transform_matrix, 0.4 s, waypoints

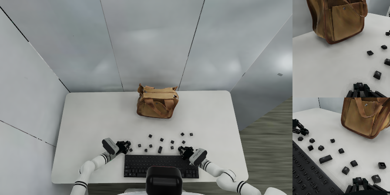R 307 -144 21, 54 55 -64, 71 -70 0, 16. L 334 188 20, 55 -53 -64, -70 -72 0, 16. Camera 67 53 1246, 43 2 -90, 2 -100 -1
right matrix: 0.447 0.714 0.539 0.307 0.461 -0.700 0.546 -0.144 0.767 0.004 -0.642 0.021; gripper: 0.016
left matrix: 0.463 -0.698 0.547 0.334 -0.448 -0.716 -0.535 0.188 0.765 0.002 -0.644 0.020; gripper: 0.016

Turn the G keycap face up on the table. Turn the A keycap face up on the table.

right matrix: 0.452 0.709 0.541 0.309 0.456 -0.705 0.543 -0.142 0.767 0.002 -0.642 0.017; gripper: 0.029
left matrix: 0.462 -0.699 0.545 0.336 -0.450 -0.715 -0.536 0.187 0.765 0.002 -0.645 0.016; gripper: 0.029
